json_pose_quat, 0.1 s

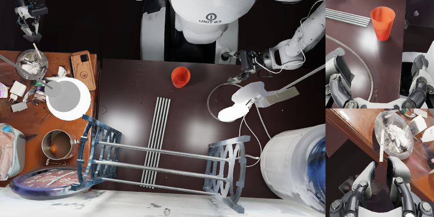R 99 -703 58, 83 20 -51, 48 -72 50, 19. L 220 101 98, 17 -92 -36, -98 -18 0, 102. Camera 584 -132 1333, -15 -1 -99, -5 100 0
{"right": {"position": [0.099, -0.703, 0.058], "rotation": [0.094, 0.792, 0.361, 0.484], "gripper": 0.019}, "left": {"position": [0.220, 0.101, 0.098], "rotation": [0.364, 0.634, -0.527, 0.434], "gripper": 0.102}}

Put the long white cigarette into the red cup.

{"right": {"position": [0.100, -0.705, 0.059], "rotation": [0.095, 0.791, 0.361, 0.484], "gripper": 0.018}, "left": {"rotation": [0.364, 0.634, -0.527, 0.433], "gripper": 0.103}}
